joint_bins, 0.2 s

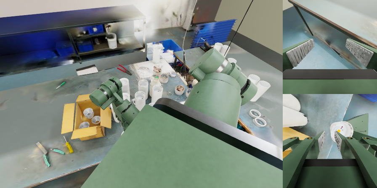R joints 118 -123 86 98 -33 -126 -70, 375 -320 204, 0 0 -100, -93 36 0, 29. L joints -79 -90 105 -100 18 45 -22, 605 418 106, 72 0 -69, 1 -100 1, 85. Torso joints 368. Base. Head -58 48. Camera 85 -54 904, 36 -57 -74, -84 -54 0

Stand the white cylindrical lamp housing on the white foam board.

127 128 128 127 128 129 128 91 128 128 128 128 128 128 128 255 128 128 128 128 128 128
